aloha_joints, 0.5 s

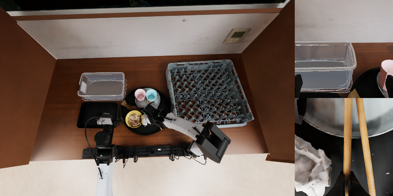R joints 50 93 51 -35 10 26, 224 -27 43, 29 7 -95, 40 -92 5, 6. L joints 1 0 1 -4 3 -1, 243 233 186, 100 -7 -5, -7 -100 1, 96. Camera 35 25 895, 36 0 -93, -4 -100 -1
[0.010, 0.000, 0.023, -0.068, 0.053, -0.026, 1.00, 0.877, 1.622, 0.897, -0.608, 0.182, 0.452, 0.07]

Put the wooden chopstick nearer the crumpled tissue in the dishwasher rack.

[0.010, 0.000, 0.023, -0.068, 0.053, -0.026, 1.00, 0.879, 1.423, 1.106, -0.969, 0.133, 0.402, 0.00]
